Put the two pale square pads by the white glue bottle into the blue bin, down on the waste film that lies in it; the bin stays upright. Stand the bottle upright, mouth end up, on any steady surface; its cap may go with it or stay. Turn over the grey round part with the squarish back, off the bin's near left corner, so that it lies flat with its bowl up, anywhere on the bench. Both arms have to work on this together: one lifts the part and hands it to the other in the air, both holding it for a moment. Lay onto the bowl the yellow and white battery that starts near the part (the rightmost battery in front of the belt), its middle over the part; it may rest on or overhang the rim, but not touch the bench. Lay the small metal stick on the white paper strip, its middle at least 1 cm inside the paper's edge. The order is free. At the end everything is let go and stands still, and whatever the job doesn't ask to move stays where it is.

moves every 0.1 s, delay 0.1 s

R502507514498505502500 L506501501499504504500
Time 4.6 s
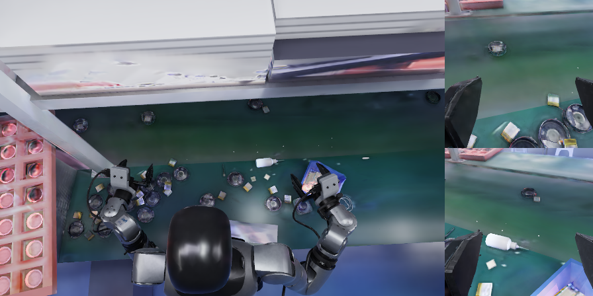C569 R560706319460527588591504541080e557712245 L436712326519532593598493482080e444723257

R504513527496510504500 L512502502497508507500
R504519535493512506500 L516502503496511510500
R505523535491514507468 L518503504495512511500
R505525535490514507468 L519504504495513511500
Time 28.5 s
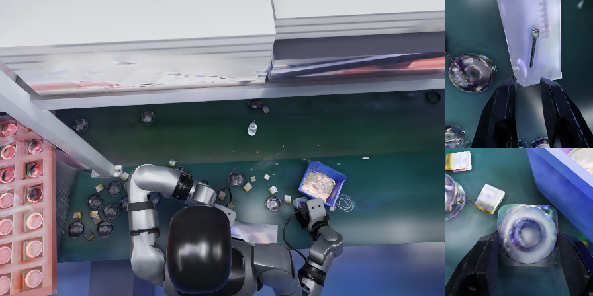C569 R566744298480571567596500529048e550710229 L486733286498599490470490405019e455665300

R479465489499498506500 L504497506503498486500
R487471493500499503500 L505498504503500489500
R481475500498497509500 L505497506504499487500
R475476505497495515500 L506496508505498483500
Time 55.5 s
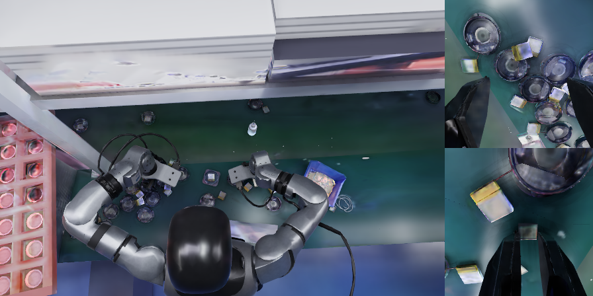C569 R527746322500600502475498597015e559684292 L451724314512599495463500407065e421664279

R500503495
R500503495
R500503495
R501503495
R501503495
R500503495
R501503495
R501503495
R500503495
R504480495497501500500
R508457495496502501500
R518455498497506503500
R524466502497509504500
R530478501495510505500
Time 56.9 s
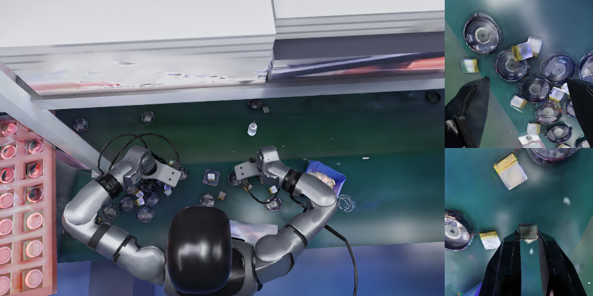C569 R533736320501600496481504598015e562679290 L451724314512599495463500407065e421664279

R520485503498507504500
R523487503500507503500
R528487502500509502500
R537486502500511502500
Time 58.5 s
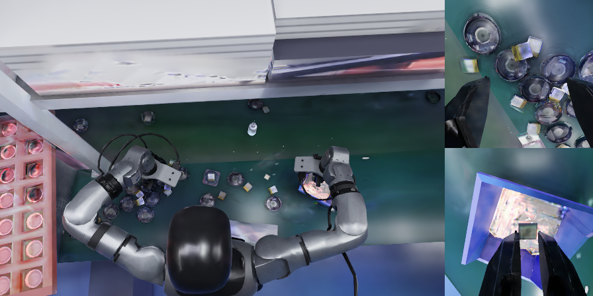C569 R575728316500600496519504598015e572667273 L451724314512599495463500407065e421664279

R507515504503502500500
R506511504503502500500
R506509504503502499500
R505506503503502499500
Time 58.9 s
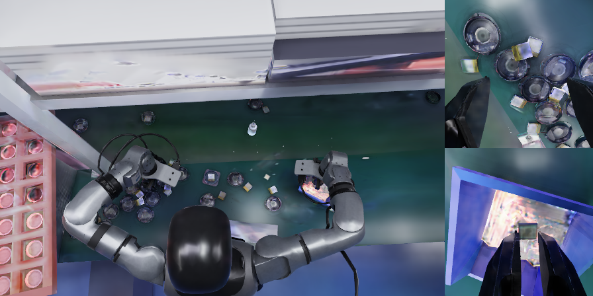C569 R576735316500600497520503598015e572670275 L451724314512599495463500407065e421664279

R504505503
R503504503
R502504504
R502503504
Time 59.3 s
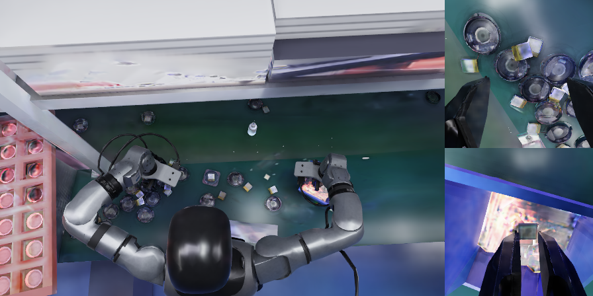C569 R577738316500600498521502598015e572672275 L451724314512599495463500407065e421664279

R503502503
R503501503
R502499503502501500518
R502497503502501500518
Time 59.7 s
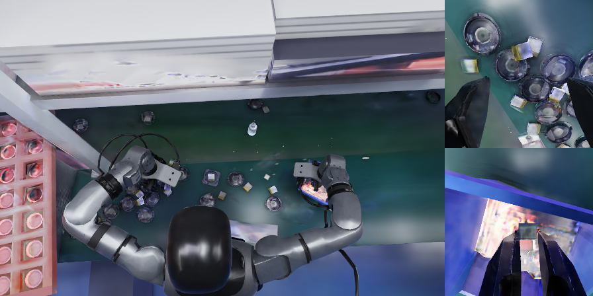C569 R577740316500600498521502598018e572673275 L451724314512599495463500407065e421664279

R503497503501501500512
R503496503
R503496503
R501496503
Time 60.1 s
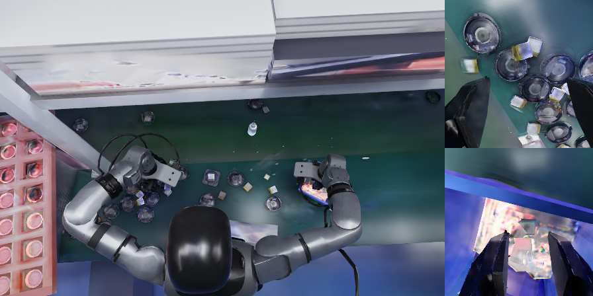C569 R577740316500600498521502598032e572673275 L451724314512599495463500407065e421664279

R501497502
R501498501
R500499501
hold
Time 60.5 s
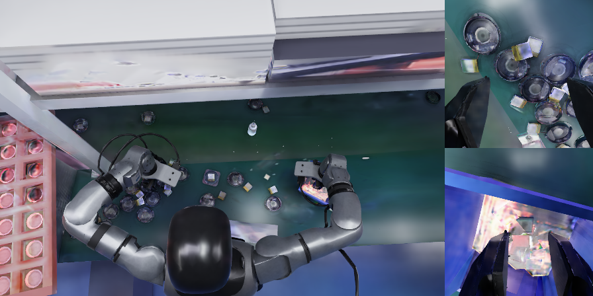C569 R577739317500600499522501598033e572672275 L451724314512599495463500407065e421664279

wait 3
R500479500
R500458500
R484460501501503502500
R469474502501507505500
R469487501501507505500
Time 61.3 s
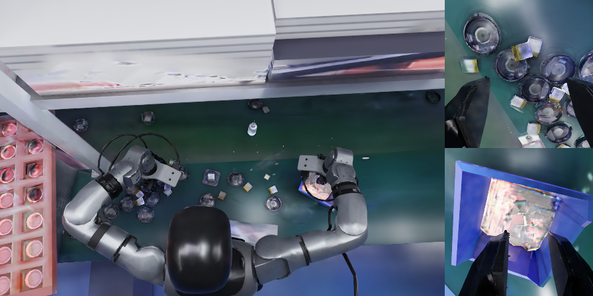C569 R575727318499600501524500597033e572667273 L451724314512599495463500407065e421664279

R468497502501509505500
R465507503502510505500
R462510504502510506500
R462513504502510506500
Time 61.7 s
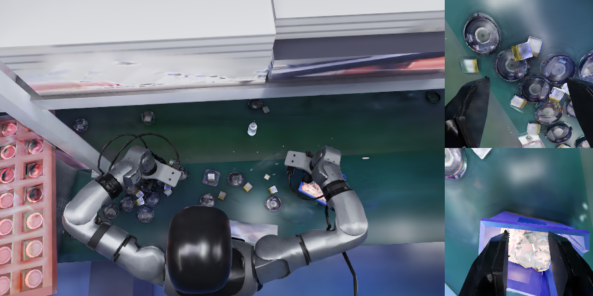C569 R564726319493600503535500594033e572667274 L451724314512599495463500407065e421664279

R463514504502510505500
R466514504502510505500
R478510502501507503500
R483509501501505502500
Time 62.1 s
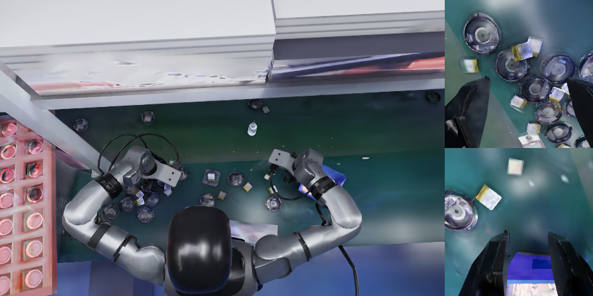C569 R552731320487599506546501589033e570670278 L451724314512599495463500407065e421664279

R483508502502504502500
R482509501501504503500
R485507501501503502500e498514505
R487506501501502502500e498513504
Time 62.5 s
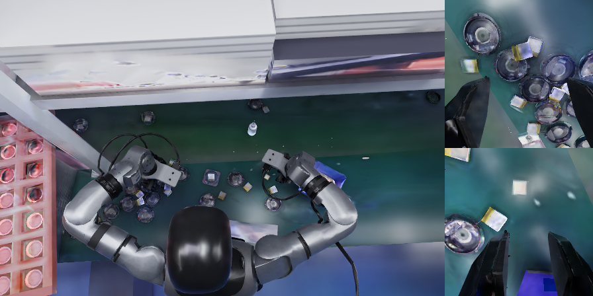C569 R546734320485599507552501586033e569673280 L451724314512599495463500407065e421664279

R490503503502502501500
R492501505503502500500
R490503502
R490504501501501501500
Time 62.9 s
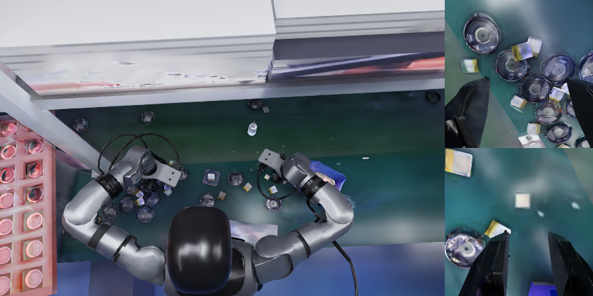C569 R543736321484598509554501584033e569677281 L451724314512599495463500407065e421664279

R492503501
R494502500
R496501500
R497501500
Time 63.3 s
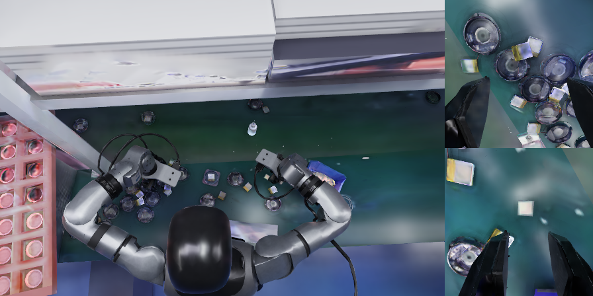C569 R542737321484598510556501583033e568678282 L451724314512599495463500407065e421664279

R497500500
R497500500
R497500499
R497500500
R498500500
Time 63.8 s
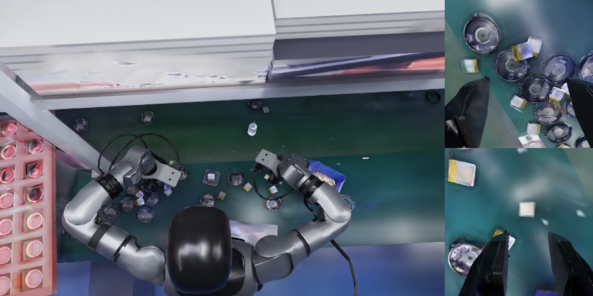C569 R541737321484598510555501583033e568678282 L451724314512599495463500407065e421664279

hold
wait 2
R498508501500501501500
R496515503
R496517504500503500500
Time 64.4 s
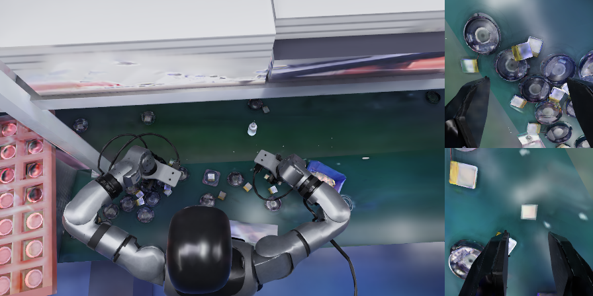C569 R540738321483598510555502583033e568679283 L451724314512599495463500407065e421664279

R499514504
R501513502
R502508502
R502507502
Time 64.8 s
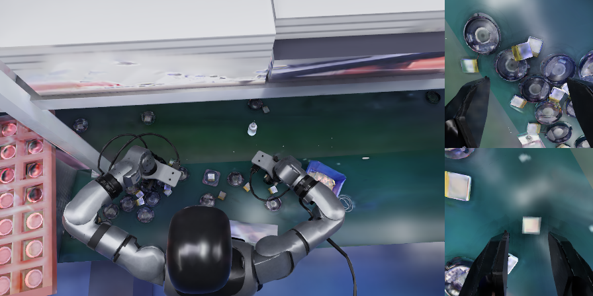C569 R539743322483598510557502582033e566683284 L451724314512599495463500407065e421664279

R501508501
R500508501
R501508500
R501507500
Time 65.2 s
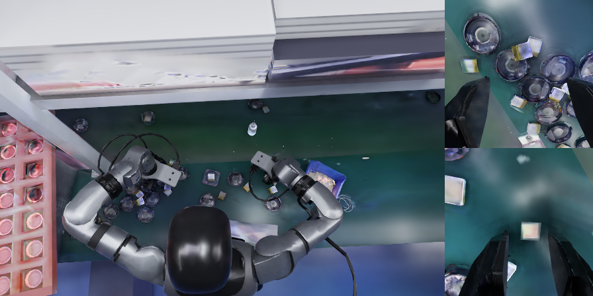C569 R538745322483598510557502582033e566684284 L451724314512599495463500407065e421664279

R501506500
R501505500
R501505499500500500495
R501504498499500500495
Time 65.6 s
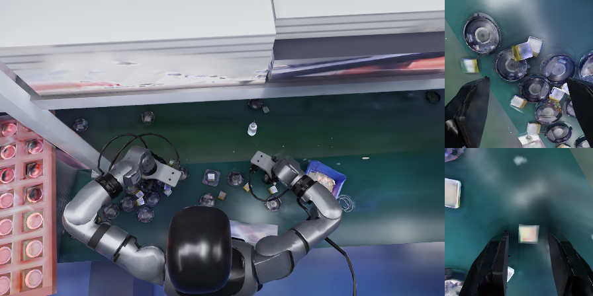C569 R538746323483598511557501582032e565685284 L451724314512599495463500407065e421664279

R500504497499500500490
R500504496498500499490
R500504496498500500490
R499504495497500500490
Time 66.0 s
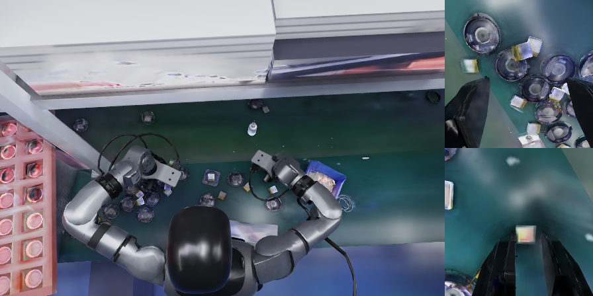C569 R539746324484598513558499582019e565685284 L451724314512599495463500407065e421664279

R499504495498500500491
R499504495498500500492
R499504495498500500495
R499504495498500500495
